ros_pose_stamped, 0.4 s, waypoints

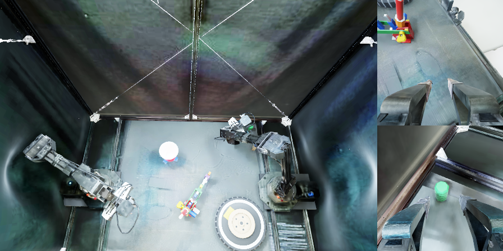R 355 -336 54, 40 -76 -51, -88 -47 1, 41. L -120 252 223, -27 -47 -84, -86 52 -1, 22. Camera -213 27 1238, 44 -1 -90, 1 -100 2
right_pose: {position: {x: 0.3546, y: -0.3361, z: 0.0544}, orientation: {x: 0.747, y: -0.443, z: 0.423, w: 0.258}}
right_gripper: {position: 0.0408}
left_pose: {position: {x: -0.1200, y: 0.2519, z: 0.2225}, orientation: {x: 0.471, y: -0.836, z: 0.144, w: 0.241}}
left_gripper: {position: 0.0220}

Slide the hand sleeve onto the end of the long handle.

right_pose: {position: {x: 0.3747, y: -0.3644, z: 0.0215}, orientation: {x: 0.683, y: -0.537, z: 0.391, w: 0.305}}
right_gripper: {position: 0.0413}
left_pose: {position: {x: -0.1199, y: 0.2519, z: 0.2225}, orientation: {x: 0.470, y: -0.837, z: 0.144, w: 0.241}}
left_gripper: {position: 0.0235}
